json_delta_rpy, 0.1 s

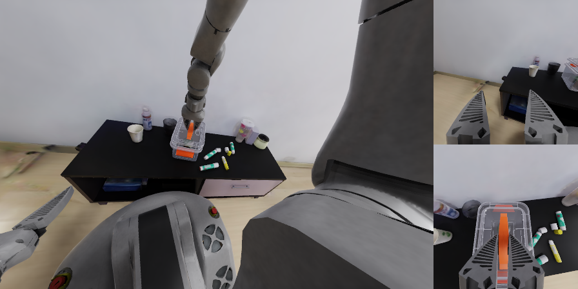R 546 -234 455, 31 -15 -94, -44 -90 0, 26. L 327 259 433, 92 1 -39, 1 -100 0, 119. Base. Head -31 48. Camera 45 -7 873, 56 -50 -66, -43 -86 28

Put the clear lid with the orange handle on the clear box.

{"right": {"position": {"x": -0.5, "y": 1.4, "z": -1.1}, "rotation": {"roll": 0.1, "pitch": 0.1, "yaw": -0.1}, "grip": 0.00}}
